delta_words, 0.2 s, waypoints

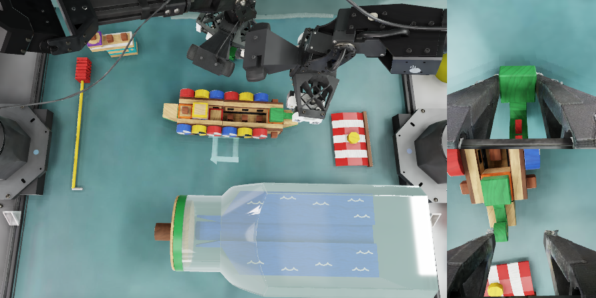R 144 542 221, -6 100 3, 11 -2 99, 40. L 24 651 372, -2 100 3, -89 -3 45, 27. Camera 667, 1 98 21, 100 -1 0

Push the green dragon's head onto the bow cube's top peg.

R right 43 up 13 away 25 tipaway 1 cw 7 tipleft 4 open 1 L right 4 up 66 near 4 tipaway 1 ccw 4 tipright 3 close 27
